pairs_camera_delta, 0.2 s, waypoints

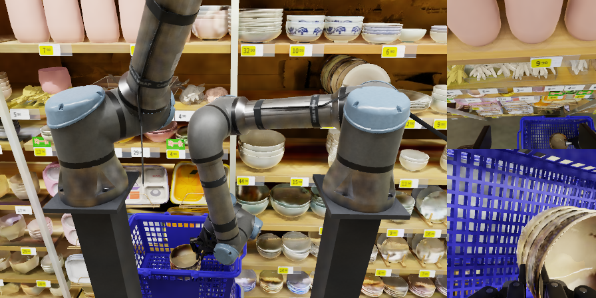R -95 436 1191, -34 83 45, -94 -26 -24, 16. L -351 -453 845, -1 57 82, 100 5 -3, 88. Camera 399, 0 -90 -44

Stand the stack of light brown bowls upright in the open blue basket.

R: position x=+1 y=+10 z=+4 rotation rx=+0.0 ry=+0.1 rz=+0.0 grip=-16 | L: grip=+1
